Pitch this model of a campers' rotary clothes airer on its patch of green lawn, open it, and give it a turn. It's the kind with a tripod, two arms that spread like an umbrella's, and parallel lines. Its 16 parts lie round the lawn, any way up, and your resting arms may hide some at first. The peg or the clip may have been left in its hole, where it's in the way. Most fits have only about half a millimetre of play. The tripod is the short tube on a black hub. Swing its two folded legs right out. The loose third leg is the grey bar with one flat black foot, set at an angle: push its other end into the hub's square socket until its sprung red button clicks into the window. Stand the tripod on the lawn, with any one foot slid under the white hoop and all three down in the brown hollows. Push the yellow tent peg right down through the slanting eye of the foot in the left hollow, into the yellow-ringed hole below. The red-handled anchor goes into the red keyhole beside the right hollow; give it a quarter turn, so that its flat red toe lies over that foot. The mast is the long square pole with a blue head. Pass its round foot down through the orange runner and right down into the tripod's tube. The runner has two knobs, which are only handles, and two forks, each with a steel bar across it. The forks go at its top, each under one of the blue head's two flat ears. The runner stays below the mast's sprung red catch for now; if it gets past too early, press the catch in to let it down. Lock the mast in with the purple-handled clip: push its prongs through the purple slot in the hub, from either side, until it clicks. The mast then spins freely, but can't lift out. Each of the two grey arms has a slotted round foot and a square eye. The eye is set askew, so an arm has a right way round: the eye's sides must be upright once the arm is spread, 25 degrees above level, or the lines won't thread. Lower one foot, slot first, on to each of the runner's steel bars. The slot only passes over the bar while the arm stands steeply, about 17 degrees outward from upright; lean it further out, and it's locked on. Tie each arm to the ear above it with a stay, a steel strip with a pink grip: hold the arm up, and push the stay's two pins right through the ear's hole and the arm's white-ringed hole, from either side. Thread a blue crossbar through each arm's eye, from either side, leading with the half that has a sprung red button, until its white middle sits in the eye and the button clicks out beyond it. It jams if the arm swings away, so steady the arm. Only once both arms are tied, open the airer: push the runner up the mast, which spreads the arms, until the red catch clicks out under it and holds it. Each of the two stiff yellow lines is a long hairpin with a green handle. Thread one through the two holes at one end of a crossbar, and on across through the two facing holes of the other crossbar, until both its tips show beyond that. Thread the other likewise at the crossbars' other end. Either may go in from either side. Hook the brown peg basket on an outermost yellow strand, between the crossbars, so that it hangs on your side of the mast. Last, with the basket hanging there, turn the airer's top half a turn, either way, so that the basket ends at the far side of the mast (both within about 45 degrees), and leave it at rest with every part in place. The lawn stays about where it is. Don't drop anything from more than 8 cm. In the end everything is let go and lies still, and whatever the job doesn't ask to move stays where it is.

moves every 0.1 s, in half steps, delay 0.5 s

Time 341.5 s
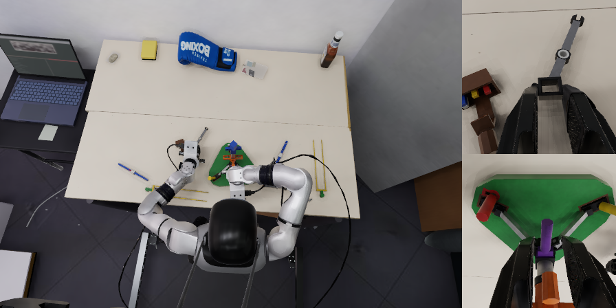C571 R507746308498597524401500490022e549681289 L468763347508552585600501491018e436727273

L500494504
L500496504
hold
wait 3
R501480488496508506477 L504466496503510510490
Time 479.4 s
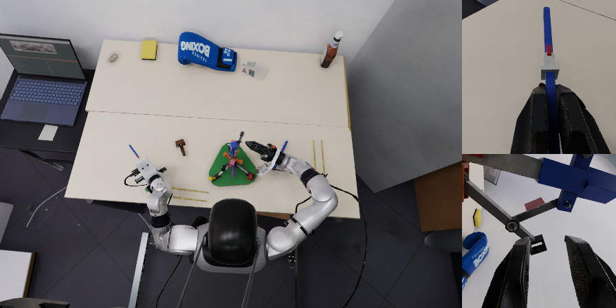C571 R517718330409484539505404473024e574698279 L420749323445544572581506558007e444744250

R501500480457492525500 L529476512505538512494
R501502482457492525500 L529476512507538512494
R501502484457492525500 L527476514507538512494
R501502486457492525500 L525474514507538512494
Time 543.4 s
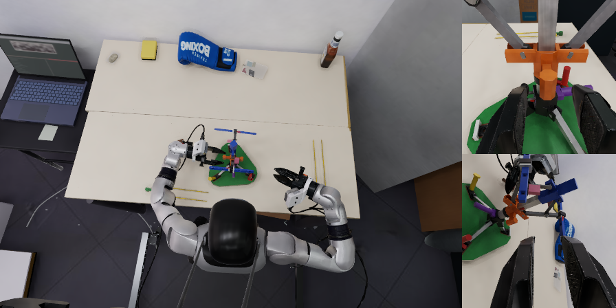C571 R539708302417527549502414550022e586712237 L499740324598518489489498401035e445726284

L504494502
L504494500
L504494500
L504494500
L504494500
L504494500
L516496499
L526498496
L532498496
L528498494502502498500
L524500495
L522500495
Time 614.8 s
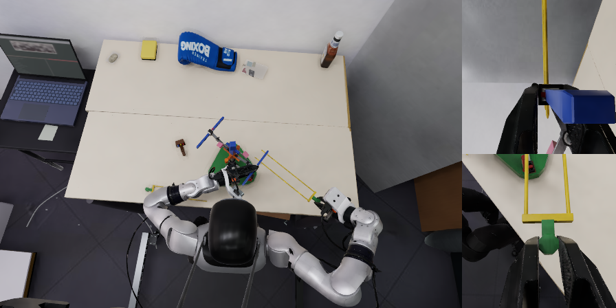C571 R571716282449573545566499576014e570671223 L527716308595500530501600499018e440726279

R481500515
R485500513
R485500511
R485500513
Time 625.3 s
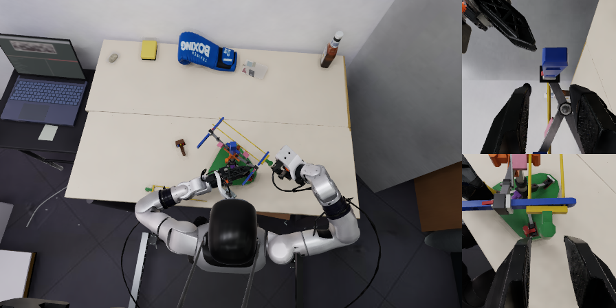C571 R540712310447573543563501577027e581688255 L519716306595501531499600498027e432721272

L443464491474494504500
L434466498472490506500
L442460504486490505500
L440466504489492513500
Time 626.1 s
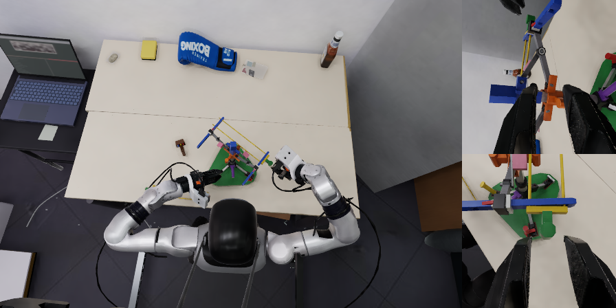C571 R540712310447573543563501578027e581688255 L494712302589526537488592463021e422702251

L434512502475486510500
L434514502475488510500
L428522498469486512500
L436520500473486510500
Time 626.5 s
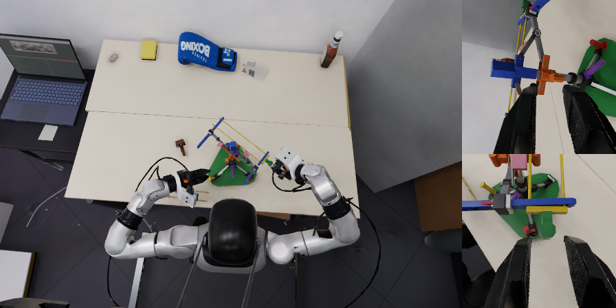C571 R540712310447573543563501578027e581688255 L484712301585539536482585451021e422706246

L434522500473486510500
L428528498469486512500
L434526498473486510500
L434528498473488510500
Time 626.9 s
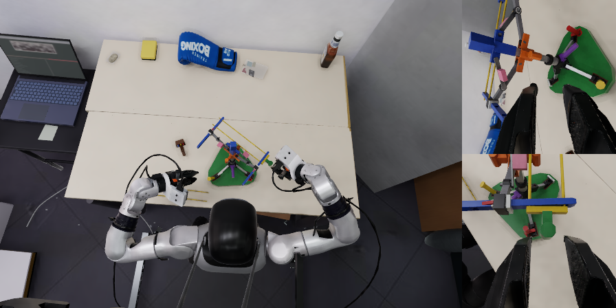C571 R540712310447573543563501578027e581688255 L473715300579552533478574436021e422706244

L430536496471488512500e500474502
L434536496471488512500e500468502
L436540494473488512500
L434540496475488510500
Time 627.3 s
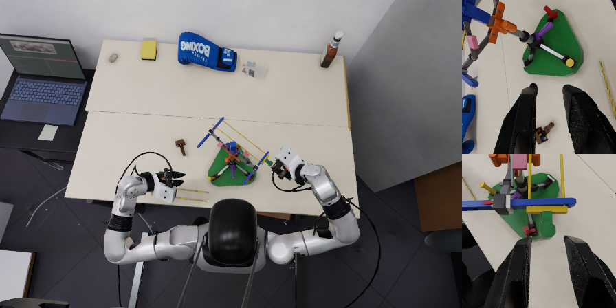C571 R540712310447573543563501578027e581688255 L462720299572563529478561423021e422705243

L434544496473486510500
L434552494473486512500
L436556494473488512500e504464530
L431562492473488512500e509456544
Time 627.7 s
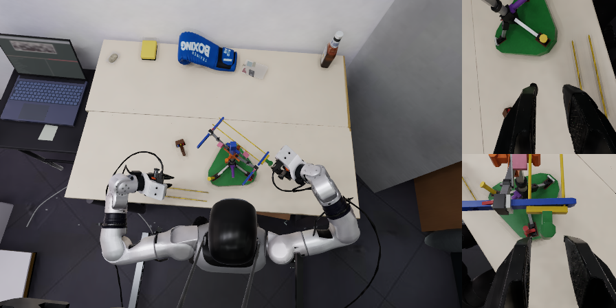C571 R540712310447573543563501578027e581688255 L452726298566572522478546414021e422701244

L452540497482490507500
L454542497486488505500
L452556495482488507500
L439564492479486511500
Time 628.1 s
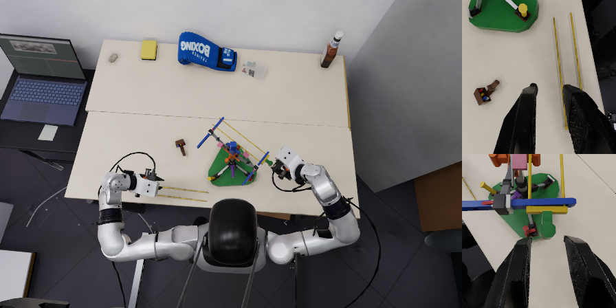C571 R540712310447573543563501578027e581688255 L441734297559580513481529406021e423698247

L448574475469486510500e538496598
L449574459463488516500e550462603
L455562461473484512500e547472587
L455570453473482510500e542500570
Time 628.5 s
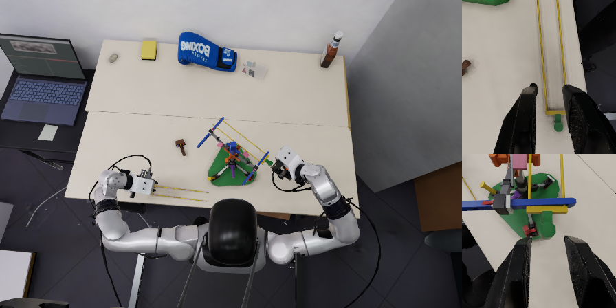C571 R540712310447573543563501578027e581688255 L435740298555583510482523404021e424694255

L455564453473484512500e537516554
L457556455475486514500e530530536
L457544459479488513500e523538515
L466532470487490511500e518544497
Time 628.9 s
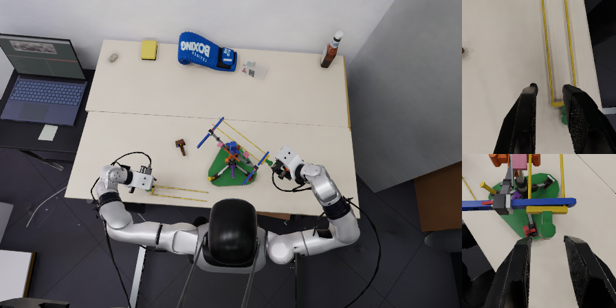C571 R540712310447573543563501578027e581688255 L433748301554584503481516403021e425697262

L480518495497494508500e518542495
L482512505498496508500e520538495
L482510503501496510500e520536495
L484502507503496510500e522530499
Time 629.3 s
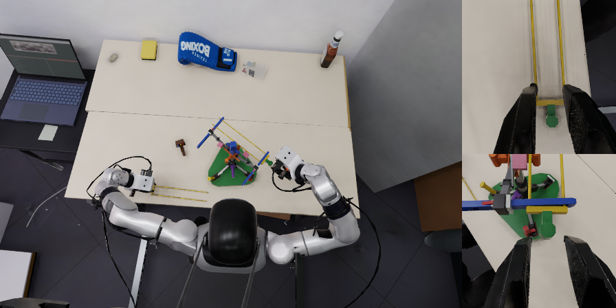C571 R540712310447573543563501578027e581688255 L428757295550586495486503401021e426696268

L488498507502498508500e522526503
L488498503e524526507
L486500499e525526509
L486500497498496504500e525526509
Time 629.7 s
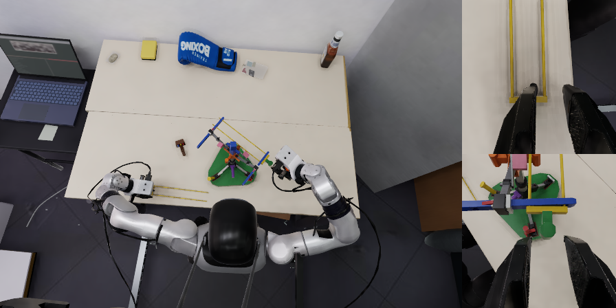C571 R540712310447573543563501578027e581688255 L427761293549587493488499401021e426699267

L486500495498496504500e525526509
L488500497498496504500e525526509
L488500497498496504500e524526507
L486500497498496504500e524528507
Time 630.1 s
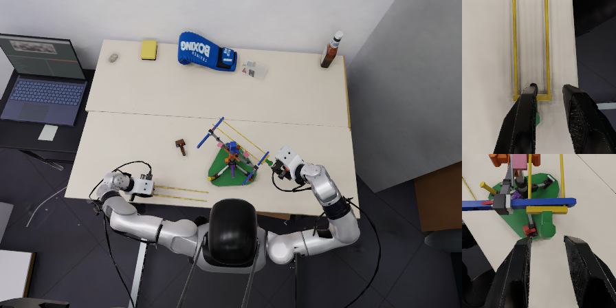C571 R540712310447573543563501578027e581688255 L428760295548587495487501401021e425700266

L486500497498496504500e524526507
L486500499498496506500e525526509
L486500499500496506500e525526509
L486500497498498506500e525526509
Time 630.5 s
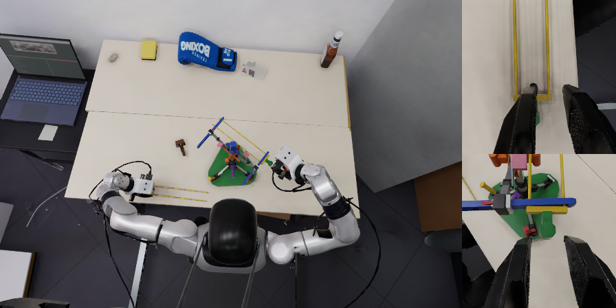C571 R540712310447573543563501578027e581688255 L428760294548587495488501401021e425700266

L486500497e525526509
L486500497e525526509
L486502497e500502500
L484502497498498502500e500508504
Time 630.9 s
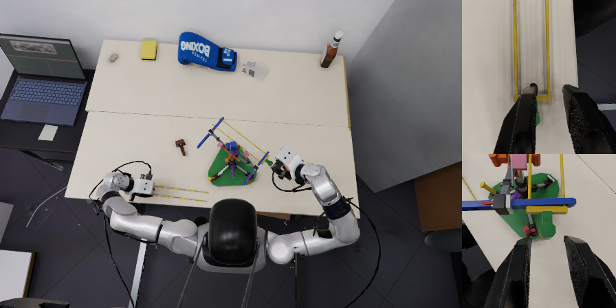C571 R540712310447573543563501578027e581688255 L428760294548587495488501401021e425700266

L484502497e500510506
L484498501e500506502
L484498497498496504500
L486500497498496504500
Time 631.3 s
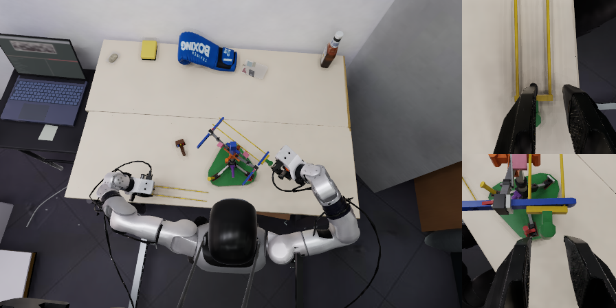C571 R540712310447573543563501578027e581688255 L428760295548587495488501401021e425700266

L486500499498496504500
L486500497498496506500
L486500499500496506500
L486500497498496506500
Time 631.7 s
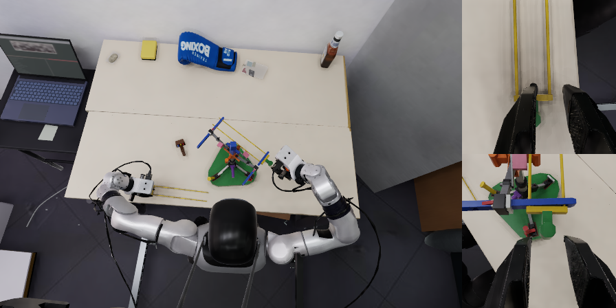C571 R540712310447573543563501578027e581688255 L428760294549587494487501401021e425701266

L486500497498496504500
L486500495498496504500
L486500497
L486500497
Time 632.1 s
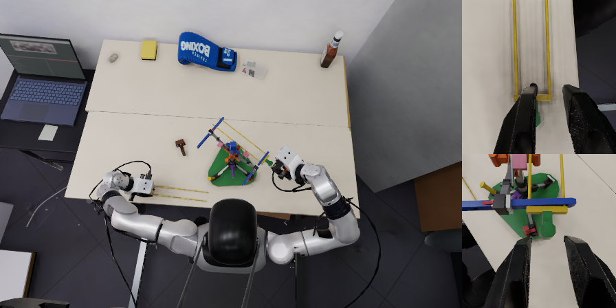C571 R540712310447573543563501578027e581688255 L428760295549587494487501401021e425701266

L486500497498496504500
L486500497498496506500
L486500497498496506500
L486500495498498506500
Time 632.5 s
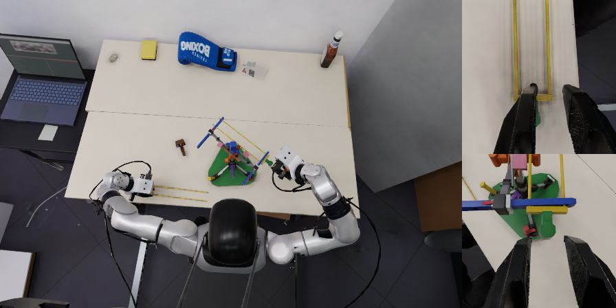C571 R540712310447573543563501578027e581688255 L428761295549587494487501401021e425701266

L486500495
L486500497
L486500497
L486500497
L486500497
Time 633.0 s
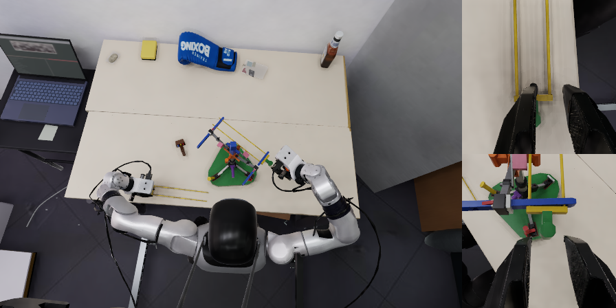C571 R540712310447573543563501578027e581688255 L428760295549587494487500401021e425701266

L486500497
L488500497
L492500497
L494500498
L496498498
L496498498
hold
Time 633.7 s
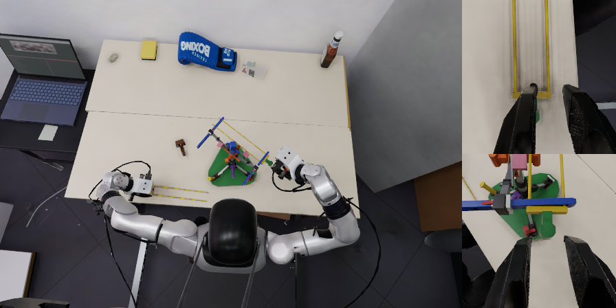C571 R540712310447573543563501578027e581688255 L427761294548588494488500401021e425701266

hold
hold
L512526497
L524548497500498500500
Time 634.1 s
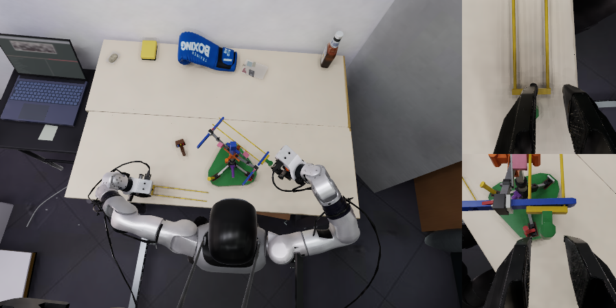C571 R540712310447573543563501578027e581688255 L426760295547588495488500401021e425701266

L522546495
L518536493
L514532495
L510524495498500500480
L506512498500500500480
L502504498500500500492
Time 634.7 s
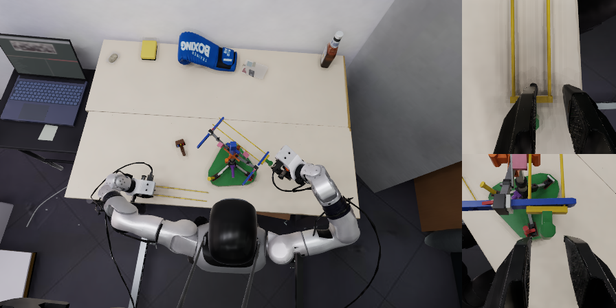C571 R540712310447573543563501578027e581688255 L429766294547588495489501401021e425702267

L502504498
L500504498
L500504498
L500488498
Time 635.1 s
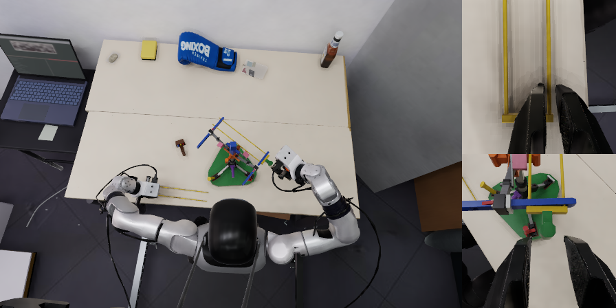C571 R540712310447573543563501578027e581688255 L430769294547588496489501401002e426703267

L500472498
L504460498
L504458500
L506474502
L506490502
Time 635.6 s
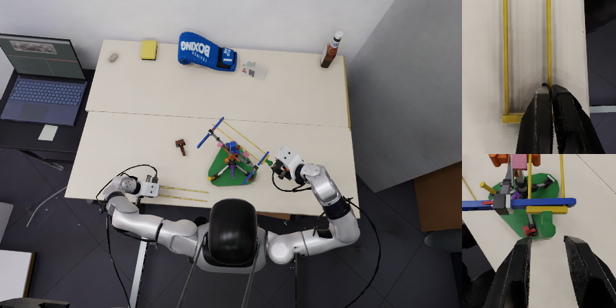C571 R540712310447573543563501578027e581688255 L430769294547588496489501401002e425701266

L504498502
L502498504
L502498504
L502498504
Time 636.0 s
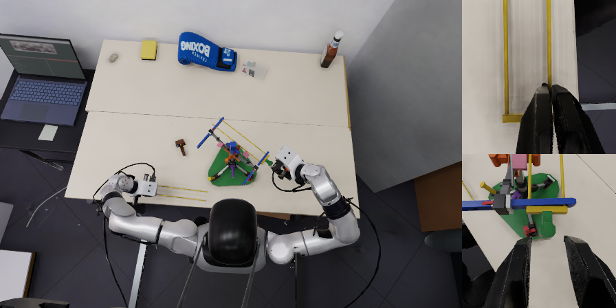C571 R540712310447573543563501578027e581688255 L430762293547588495489501401002e425698264

L502498504
L502498504
L502498504
L502498504
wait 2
R527468478502500500507
R553436457506500500507
R573440453520502497500
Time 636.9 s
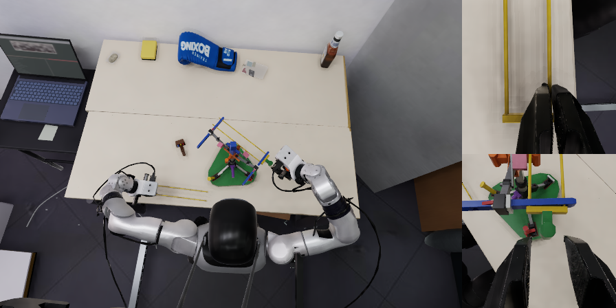C571 R540712310447573543563501578027e582688254 L430762293547588495489500401003e425697264

R574464457530502498500
R544488471526496496500
R536496472530492498500
R542498469534490500500
R560494462542494501500e484544411
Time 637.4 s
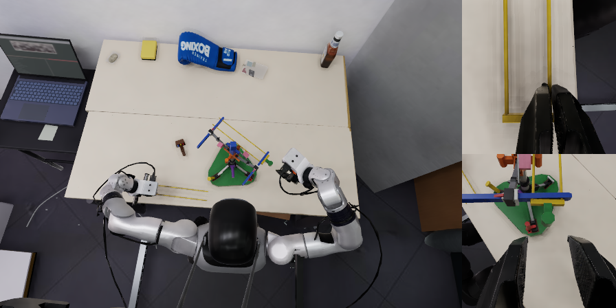C571 R547703304446570547564498577034e582687247 L431762294547588495489501401003e425697264

R556498464542492499500e486556433
R562508466540496500500
R562514466536496500500
R562508472540494500500
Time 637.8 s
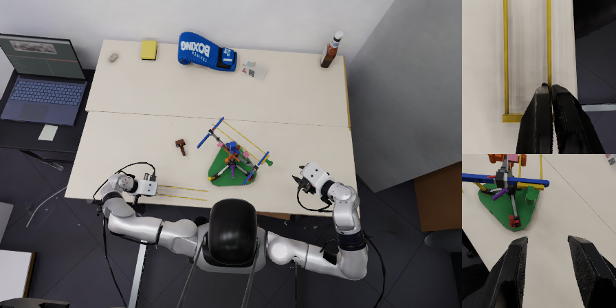C571 R559700298449559562565480573034e582689230 L431762294547588495489501401003e425697264

R563508476540496500500
R565512486538498504500
R566516492538498506500
R565524516535498512500
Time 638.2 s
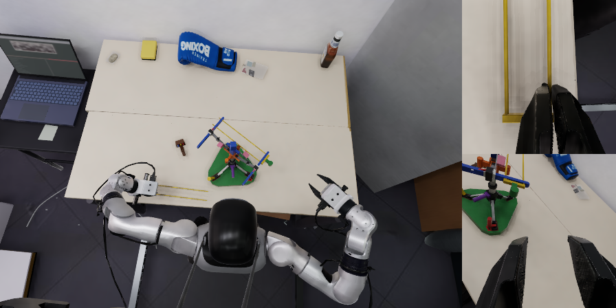C571 R569697291447537576564459565034e579698218 L431762294547588495489501401003e425697264

R564532534533498516500
R545540555521498517500
R530544568509496517500
R516542567501494514500
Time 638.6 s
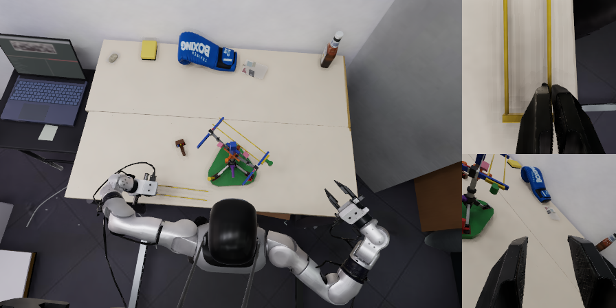C571 R581696288445512583564443551034e579709218 L431762294547588495489501401003e425697264

R502540570498492508500
R488540573494488502500
R480536567492486497500e508492566
R469530556491482485500e508482560
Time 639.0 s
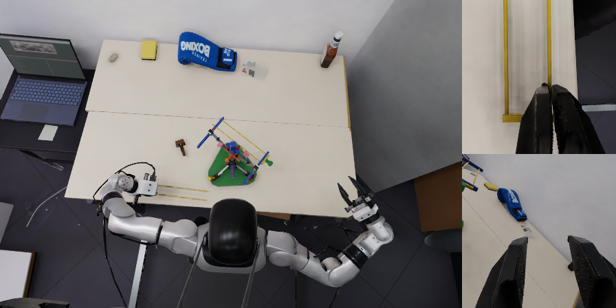C571 R591700296445489583571442539034e582718229 L431762294547588495489501401003e425697264

R459524547492476474500
R450512533494472466500
R451514519491474458500
R452512505491474454500
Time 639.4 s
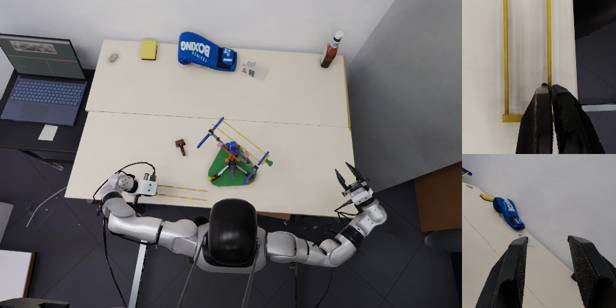C571 R591705309441485580572445542034e584720243 L431762294547588495489501401003e425697264

R454504501495474456500
R470504498496482468500
R474504496496484472500
R476500493496484472500
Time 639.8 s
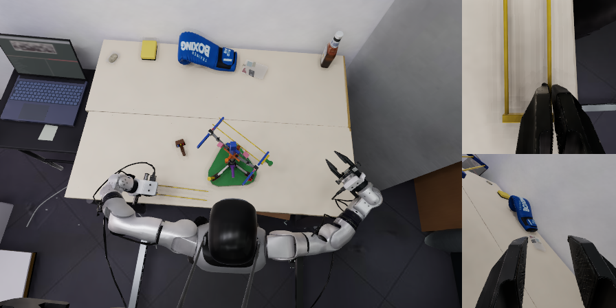C571 R584707316429496570555435553034e584717253 L431762294547588495489501401003e425697264

R474494494498484474500
R482498495499488484500
R482498495499488486500
R482494493501488484500
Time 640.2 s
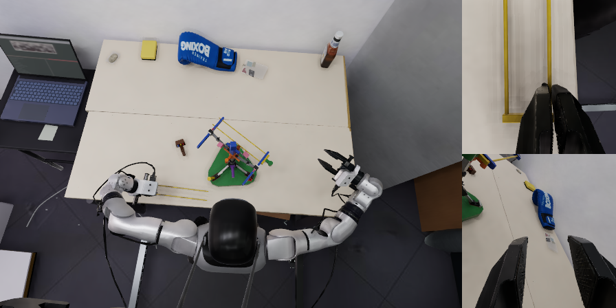C571 R578708316422513561534427559034e585713256 L431762294547588495489501401003e425697264

R482494493501488482500
R480498493499486482500
R484496493499488484500
R492500495497492490500
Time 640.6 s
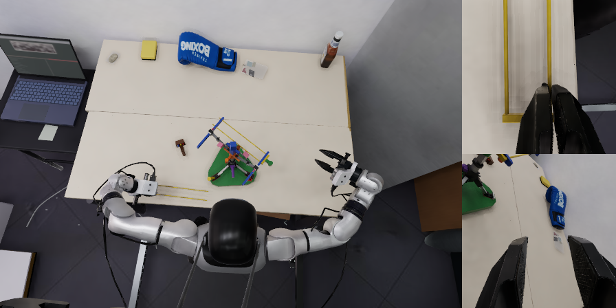C571 R575707316420523556521424561034e585708256 L431762294547588495489501401003e425697264

R498502496
hold
R502498496
R502498496
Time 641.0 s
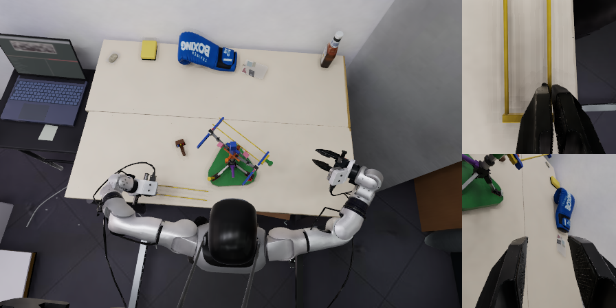C571 R572706315420532551508422562034e585704257 L431762294547588495489501401003e425697264

R504496498e502504496
R502494498e502506496
R504492498e502506496
R504492498e502506496
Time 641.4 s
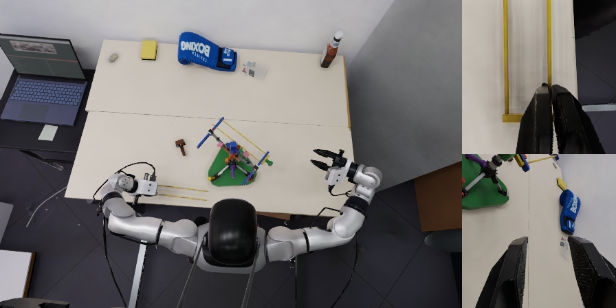C571 R571707315419534548505422563034e585701257 L431762294547588495489501401003e425697264

R502494500e502508496
Re502508498
Re502510498
Re502510498
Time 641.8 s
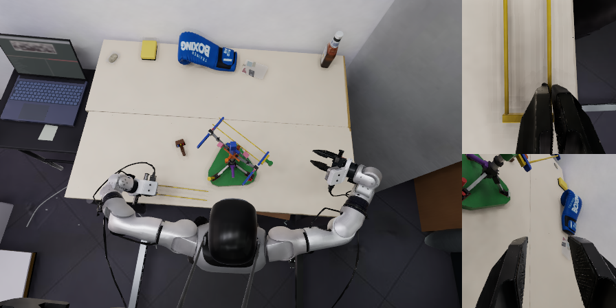C571 R571707315419534548505423563034e585701257 L431762294547588495489501401003e425697264

R490496497501492486500
R478494493500484472500
R469498490498478460500
R469508490495476456500
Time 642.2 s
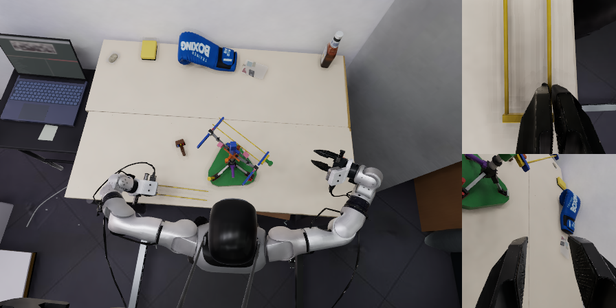C571 R571706315420534549506422563034e585700257 L431762294547588495489501401003e425697264

R471514488491476456500
R475520488489478457500
R477524487485478457500
R477526487485478455500
R477528487483478455500
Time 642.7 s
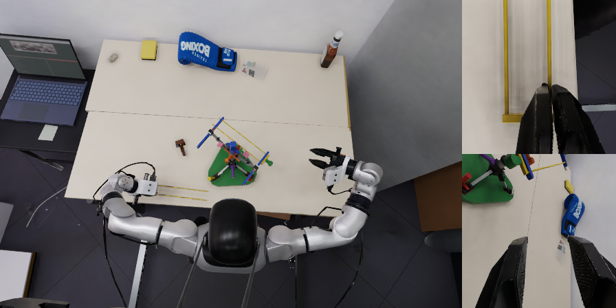C571 R566701314422546543484420557034e584694257 L431762294547588495489501401003e425697264

R479534487481480453500
R479530487483482455500
R475518488489482457500
R471510490495480452500
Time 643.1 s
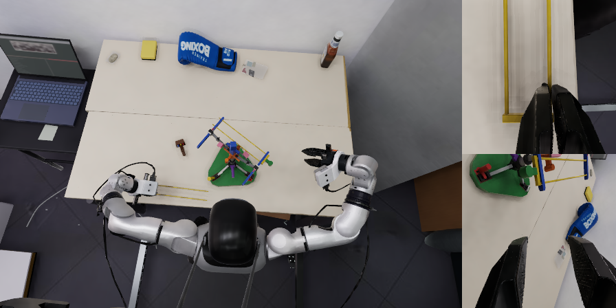C571 R560697312432564536456425550034e582686258 L431762294547588495489501401003e425697264

R467502492497478452500
R465500492499480452500
R465498492499480454500
R464498494501480454500
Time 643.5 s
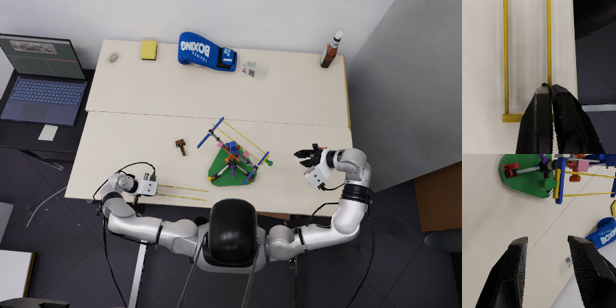C571 R555699309446581524433442546034e578678259 L431762294547588495489501401003e425697264

R460494494503480454500
R456492497505478456500
R452490497507478455500
R444488501509478457500
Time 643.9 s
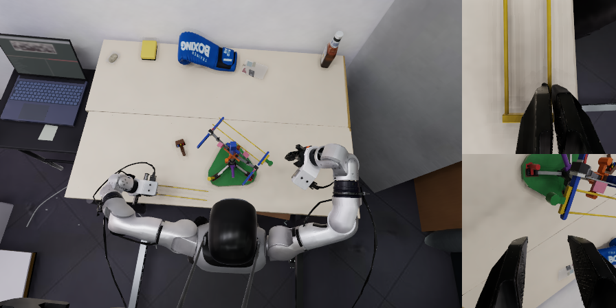C571 R548698307466592519414462534034e573671261 L431762294547588495489501401003e425697264

R438488504514478459500
R431490512518480467500
R427492519522480475500
R443494520519486483500
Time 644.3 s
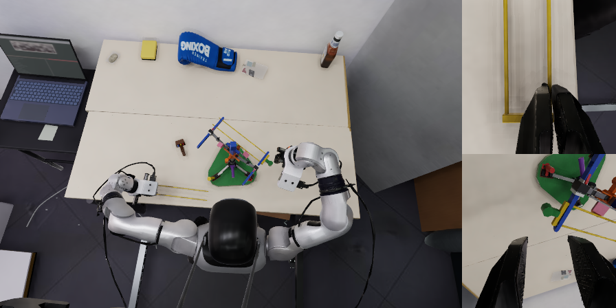C571 R540697306488598517403484520034e565665262 L431762294547588495489501401003e425697264

R444496528522488493500
R436498538526490500500e456490505
R436502542526492502500e458492507
R449510545524494505500
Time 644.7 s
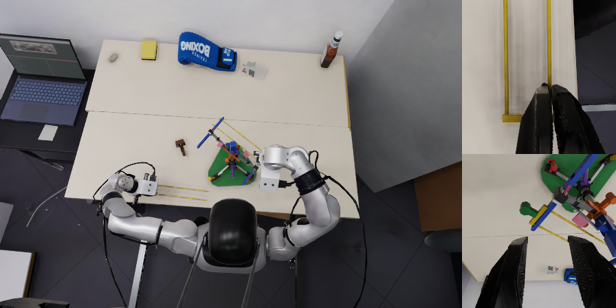C571 R527695306504597525400503505034e556660264 L431762294547588495489501401003e425697264

R463514546522496507500
R469518542518496505500
R478514533514498501500
R486514529510500499500e497512522
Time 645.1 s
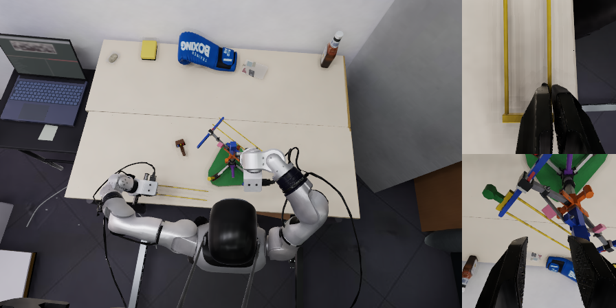C571 R515696310503593536400505495034e549658266 L431762294547588495489501401003e425697264

R492516527508502500500e501514522
R493514522508500500500
R495508520510500499500
R495510520508500500500
